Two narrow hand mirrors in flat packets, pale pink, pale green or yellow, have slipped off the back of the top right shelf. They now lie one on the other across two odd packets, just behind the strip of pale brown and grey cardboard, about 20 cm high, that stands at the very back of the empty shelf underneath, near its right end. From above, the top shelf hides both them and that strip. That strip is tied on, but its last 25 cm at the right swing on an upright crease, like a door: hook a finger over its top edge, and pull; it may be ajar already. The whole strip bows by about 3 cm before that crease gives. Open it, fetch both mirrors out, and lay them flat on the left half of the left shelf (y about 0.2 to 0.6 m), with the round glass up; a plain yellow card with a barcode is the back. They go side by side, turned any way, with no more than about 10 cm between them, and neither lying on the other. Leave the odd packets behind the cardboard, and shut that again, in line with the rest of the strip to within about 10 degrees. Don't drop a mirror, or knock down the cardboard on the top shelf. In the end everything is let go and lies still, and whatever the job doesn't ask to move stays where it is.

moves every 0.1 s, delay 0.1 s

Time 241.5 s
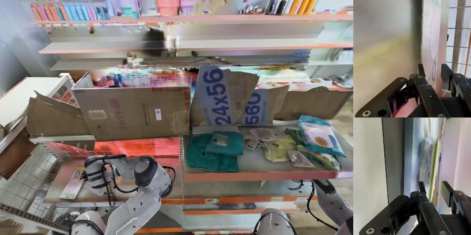C546 R705761426495537593497407537030e675699269 L340766361414550506450413504030e475672322

R500501523 L532487497
R499502517 L526478498
R500501513 L522473497
R500500505 L515477497
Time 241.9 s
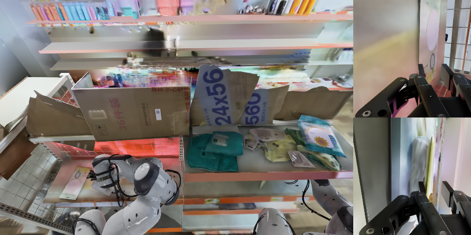C546 R704761435495537593497407537030e674700278 L352760361414550506450413504030e480659311

L510485498
L503495499
hold
hold
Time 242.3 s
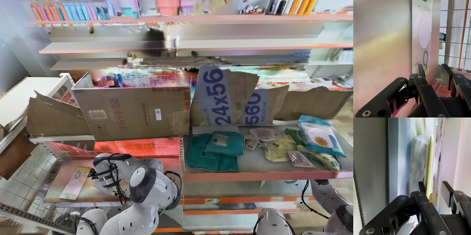C546 R705761436495537593497407537030e674700279 L356755360414550506450413504030e480652304

hold
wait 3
R500500500501500500470 L502498500500500500520
R500499500501500500470 L505496500500501500520
R501499500501500500472 L512490500500501500517
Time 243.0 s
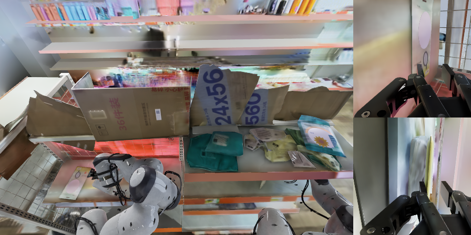C546 R704761436495536593498407536023e674700278 L356755360414550506450413504037e480651303

R500498500500500500482 L517485498500501500508
R500494501501500500490 L526482497500502500500
R500490501502500500491 L532483497500503499500
R500477497506500501491 L540485496500504499500
